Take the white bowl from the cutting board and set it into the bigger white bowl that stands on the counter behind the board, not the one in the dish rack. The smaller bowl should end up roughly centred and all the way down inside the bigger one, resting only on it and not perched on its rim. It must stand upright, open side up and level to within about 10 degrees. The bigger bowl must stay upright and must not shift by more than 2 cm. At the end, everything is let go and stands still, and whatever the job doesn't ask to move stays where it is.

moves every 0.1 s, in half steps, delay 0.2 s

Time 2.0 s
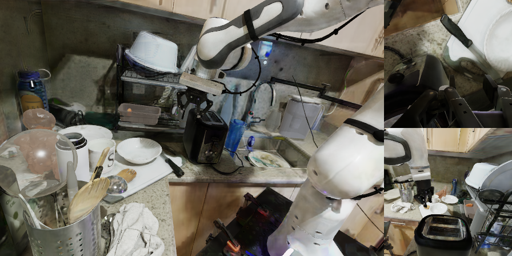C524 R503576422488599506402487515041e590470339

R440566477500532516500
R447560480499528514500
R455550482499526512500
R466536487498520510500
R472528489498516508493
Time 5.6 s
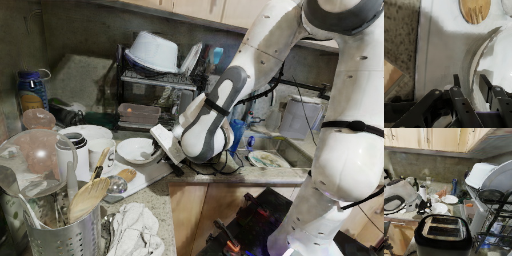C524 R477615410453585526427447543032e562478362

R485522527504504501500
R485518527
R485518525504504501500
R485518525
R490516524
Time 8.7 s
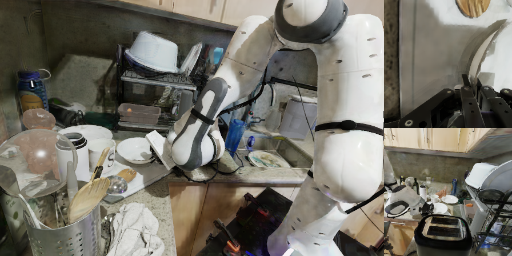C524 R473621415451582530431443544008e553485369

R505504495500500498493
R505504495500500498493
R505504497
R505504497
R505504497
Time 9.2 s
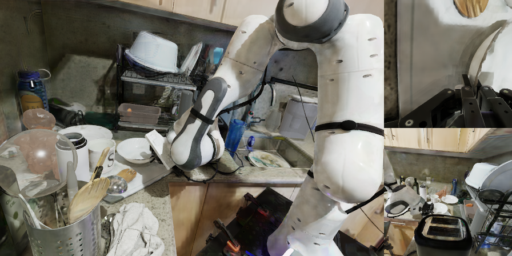C524 R473621415451582531431442544008e553485368

R505504497
R509484498501500502493
R512466501504500507493
R507430506506500510493
R499394512507500512493
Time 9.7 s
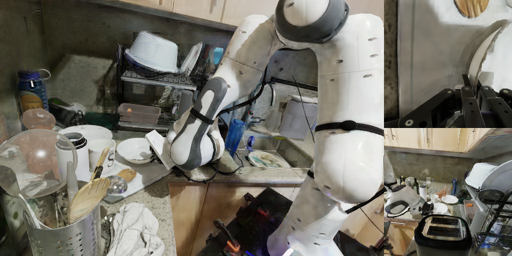C524 R473621415452582531431443543008e554484368

R478354521507498514493
R465328524505496514493
R470358519503498511493
R444372527504494509493
R413392534504488507493
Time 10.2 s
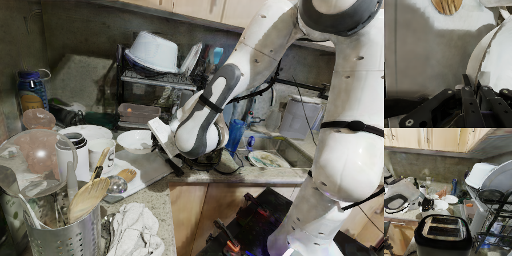C524 R472606417449580532432440542007e562478362

R389420540502484507493
R377440547502484507493
R377460554500486506493
R398476546500490506493
R394486545500488506493
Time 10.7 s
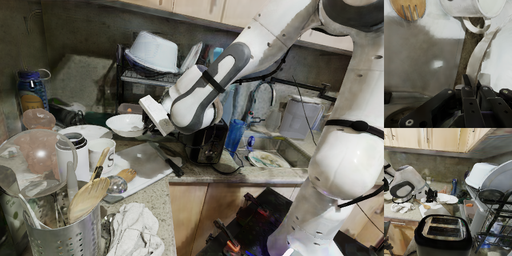C524 R461592420447580528429440535007e568475358

R389488548500486506493
R380486550502482507493
R397484548502486507493
R396490552503484505493
R394498554503482505493
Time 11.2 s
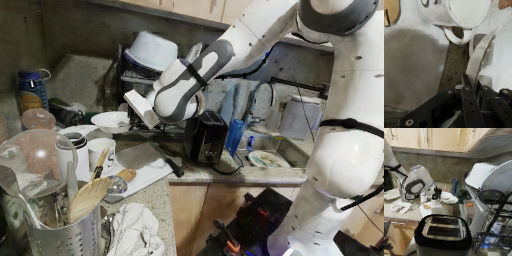C524 R446593423445581522425441531007e562480366

R385502555501480502493
R400500553503486505493
R404508554501486504493
R411514552501486504493
R414516548501486502493
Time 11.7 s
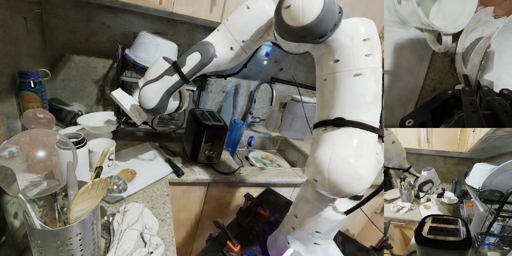C524 R433596427446582516421443523007e555487375

R419512550503486505493
R432506547503490505493
R439502544502492507493
R447498540502494507493
R453494540505494505493
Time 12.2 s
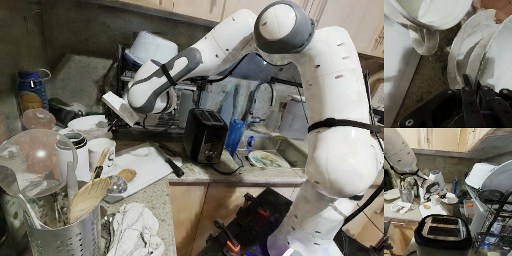C524 R424602430447584510418446517007e549495381

R457492539505496505493
R459490539505496505493
R460490537505496505493
R458492535503496505493
R463490534502498507493
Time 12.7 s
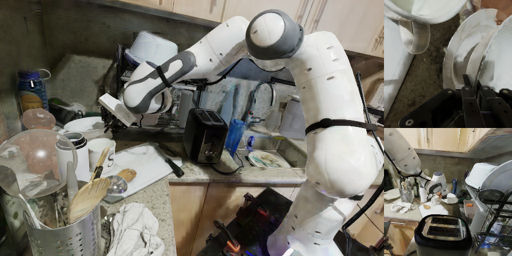C524 R420604432447585508417447514007e547499384

R467486533504500507493
R473484532504500507493
R476482531504502507493
R478480530504502507493
R478480530504502507493
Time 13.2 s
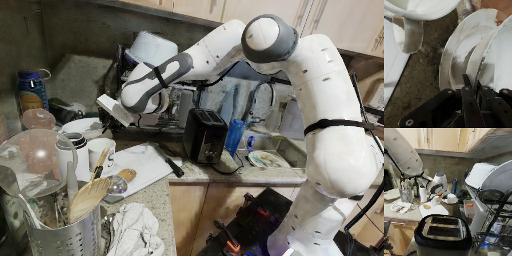C524 R417606433447585506416447513007e545502386

R481482526504502507493
R487490519
R493496511
R497500503
hold
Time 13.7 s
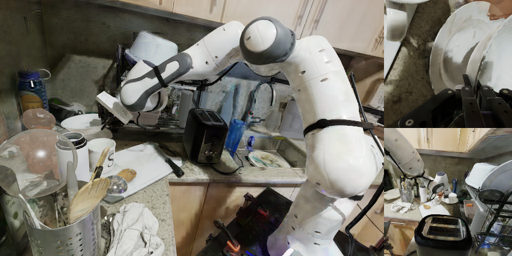C524 R415603436446583508417445511007e545503387

hold
hold
R502498499
R504498499
R504500499
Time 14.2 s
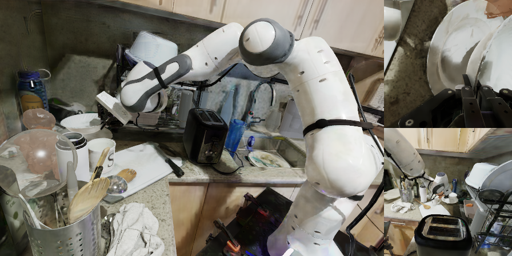C524 R414603436444583508418444512007e544504387

R504500499
R504500499
R504500499
R496516499500500494493
R488530499499500489493
R484546500498500485493
R477550500498500485493
R476546504499500489493
R480540507500500492493
R483534510500500494493
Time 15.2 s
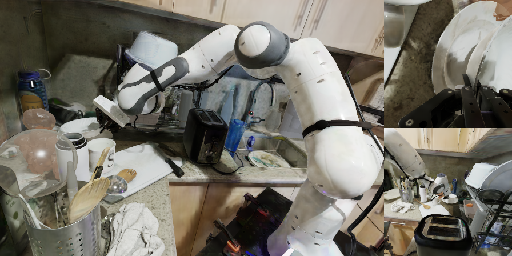C524 R413608435448585508416448513007e542506387

R487530509
R489524510
R492524508
R492524506
R492520506
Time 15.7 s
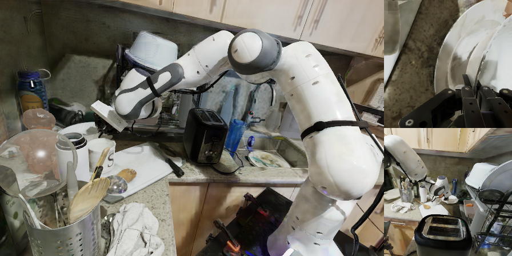C524 R412614436449586507415449513007e539510387

R490516506
R490510506
R490506506
R490504506
R490504506
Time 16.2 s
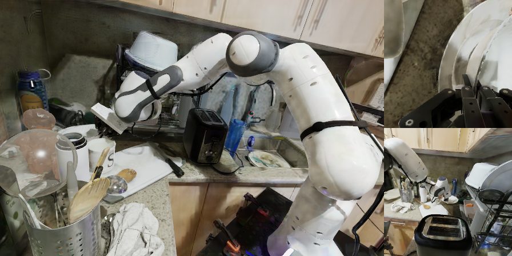C524 R412616436450586507415449513007e539511388

R493506504
R495506503
R498504501
hold
hold
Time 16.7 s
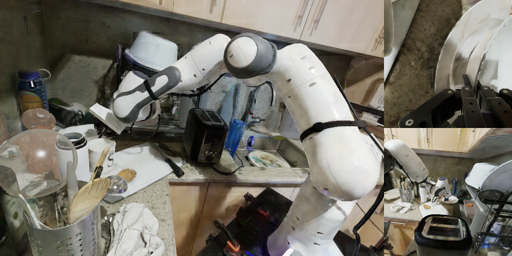C524 R411616436451587508414450513007e537512387

hold
hold
hold
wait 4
R502498499500500500517
R502500499500500500517
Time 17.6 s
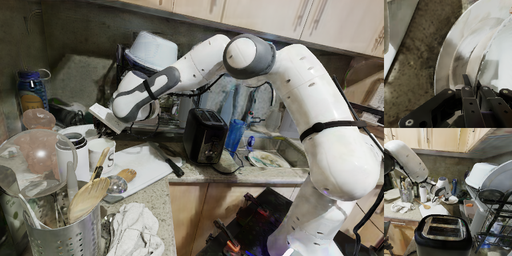C524 R411617437451587508414450513007e537513387

R502500499500500500517
R502500499500500500507
hold
hold
hold
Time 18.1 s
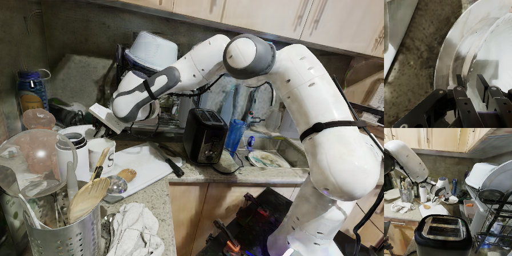C524 R411617437451587508414450513024e537512387

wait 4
R513494497
R524486494
R537478493
R545472493
R546450491500500500517
R542430488500498502517
R539402485498498501540
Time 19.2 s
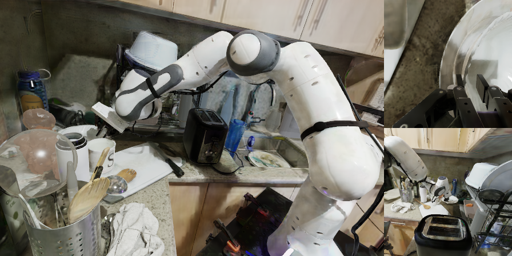C524 R414614437451587508414451513026e539509387

R539382483498498500530
R541382484497498497540
R542388482497498497540
R534426482497498497531
R527464482497496497522
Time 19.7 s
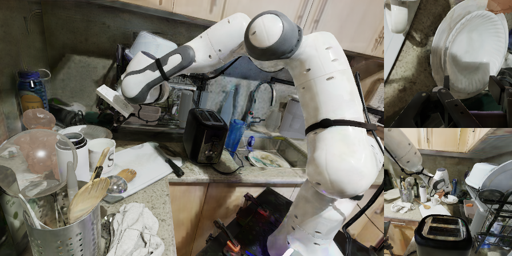C524 R418598437450586509415449513057e546499384

R518494484497496497512
R514508487496496499500
R509510490
R506504493
R503500495
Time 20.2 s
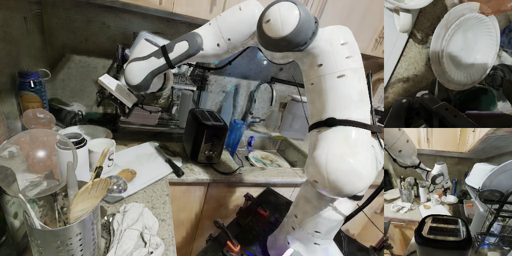C524 R421589436451587509414450514088e550493381

R503498497
hold
hold
hold
hold
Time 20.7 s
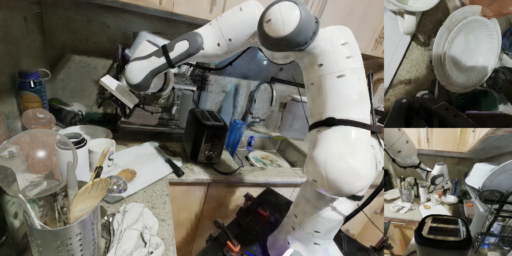C524 R422589435451587507414450513088e551493381

hold
hold
hold
hold
hold
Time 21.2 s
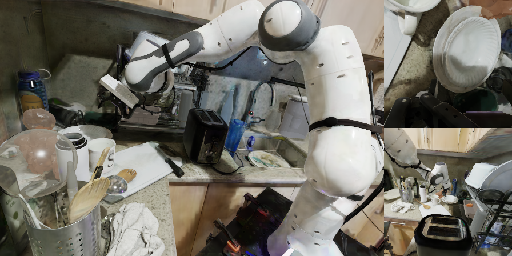C524 R422589435451587507414450513088e551493381

hold
hold
hold
hold
hold
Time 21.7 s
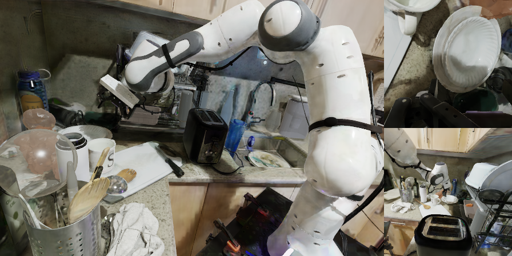C524 R422589435451587507414450513088e551493381

hold
hold
hold
hold
hold
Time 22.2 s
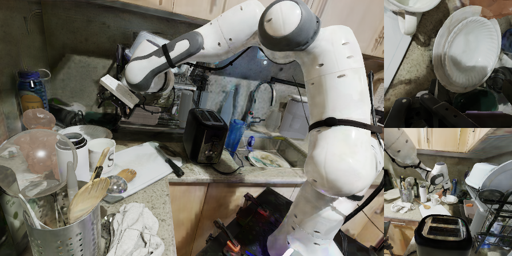C524 R422589435451587507414450513088e551493381

done
